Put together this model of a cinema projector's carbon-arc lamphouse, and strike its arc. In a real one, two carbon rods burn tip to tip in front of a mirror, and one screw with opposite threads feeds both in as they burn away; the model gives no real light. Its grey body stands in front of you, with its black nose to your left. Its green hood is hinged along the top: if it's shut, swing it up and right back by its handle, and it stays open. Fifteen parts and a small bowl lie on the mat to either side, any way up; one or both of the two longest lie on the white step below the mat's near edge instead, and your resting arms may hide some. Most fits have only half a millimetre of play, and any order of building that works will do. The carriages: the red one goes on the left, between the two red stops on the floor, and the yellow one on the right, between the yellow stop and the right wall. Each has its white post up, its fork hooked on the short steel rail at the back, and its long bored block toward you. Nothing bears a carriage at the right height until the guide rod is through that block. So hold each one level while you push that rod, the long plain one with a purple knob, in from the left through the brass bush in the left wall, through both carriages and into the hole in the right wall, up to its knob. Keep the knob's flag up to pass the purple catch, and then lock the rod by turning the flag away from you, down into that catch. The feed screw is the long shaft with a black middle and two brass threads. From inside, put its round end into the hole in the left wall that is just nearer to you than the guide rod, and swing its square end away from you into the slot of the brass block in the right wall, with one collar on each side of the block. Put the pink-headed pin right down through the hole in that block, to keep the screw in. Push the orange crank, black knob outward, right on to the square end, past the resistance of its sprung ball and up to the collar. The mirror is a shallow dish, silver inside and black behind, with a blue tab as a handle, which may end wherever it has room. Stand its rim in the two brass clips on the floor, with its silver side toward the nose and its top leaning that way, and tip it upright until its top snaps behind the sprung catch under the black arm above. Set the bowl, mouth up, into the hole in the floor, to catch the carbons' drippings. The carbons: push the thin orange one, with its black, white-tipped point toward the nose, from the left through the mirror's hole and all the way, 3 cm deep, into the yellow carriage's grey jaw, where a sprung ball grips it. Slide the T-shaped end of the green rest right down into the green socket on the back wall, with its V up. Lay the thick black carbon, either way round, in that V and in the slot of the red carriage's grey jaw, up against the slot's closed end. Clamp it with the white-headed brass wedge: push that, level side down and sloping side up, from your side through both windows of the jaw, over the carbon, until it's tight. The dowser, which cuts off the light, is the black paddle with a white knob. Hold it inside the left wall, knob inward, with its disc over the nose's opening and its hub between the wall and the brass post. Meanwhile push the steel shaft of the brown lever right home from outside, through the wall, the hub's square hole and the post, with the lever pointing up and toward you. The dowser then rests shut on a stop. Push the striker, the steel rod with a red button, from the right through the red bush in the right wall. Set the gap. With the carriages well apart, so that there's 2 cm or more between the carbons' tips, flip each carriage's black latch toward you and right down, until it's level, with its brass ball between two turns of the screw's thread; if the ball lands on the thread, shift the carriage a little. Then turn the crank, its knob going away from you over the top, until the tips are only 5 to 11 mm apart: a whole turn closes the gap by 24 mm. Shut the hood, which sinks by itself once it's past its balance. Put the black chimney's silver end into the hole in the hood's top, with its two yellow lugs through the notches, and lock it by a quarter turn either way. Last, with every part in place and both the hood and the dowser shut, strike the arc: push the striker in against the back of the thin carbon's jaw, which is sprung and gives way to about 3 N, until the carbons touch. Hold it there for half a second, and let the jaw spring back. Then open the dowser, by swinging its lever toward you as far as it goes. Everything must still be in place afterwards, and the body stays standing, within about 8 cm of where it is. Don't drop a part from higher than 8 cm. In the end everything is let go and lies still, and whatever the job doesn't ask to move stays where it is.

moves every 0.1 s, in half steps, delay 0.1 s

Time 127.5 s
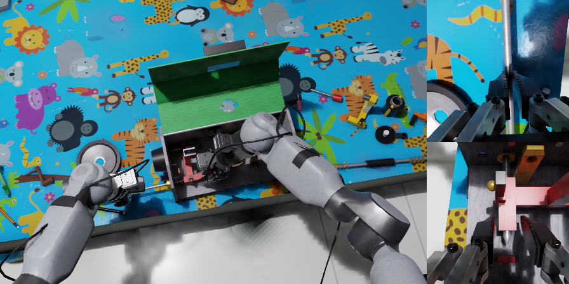C570 R488833348449586491479498598030e586746291 L439835336511598518523515404008e407729239

L519494505
L523494508
L527494509
L527494509
L531494508503504496493
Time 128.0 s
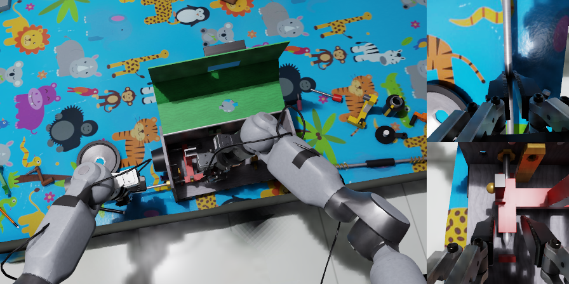C570 R489834348449586491479498598030e586746291 L440834336510598517524515404008e407729239

L535494508503504496493
L535494508501504496493
L539494509501504494493
L500500500500500500493
L500500500
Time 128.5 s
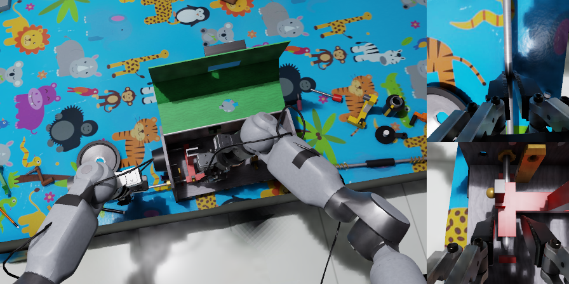C570 R489834348449586491479498598030e586746291 L440834337510598517524515404008e408730240

L504500501
L504500501
L504500501500500500516
L504500501500500500516
L504500501500502498513
L505502495
L503502494
